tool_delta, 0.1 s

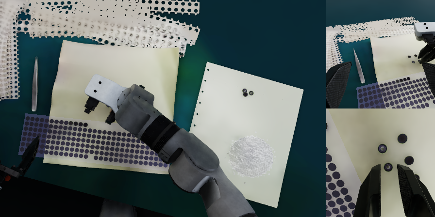R -102 848 155, -30 94 14, 46 2 89, 18. L -279 707 80, 38 31 87, 92 -6 -38, 82. Camera 864, 0 98 17, 100 0 0

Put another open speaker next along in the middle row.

R503501493500500500501 L500500500
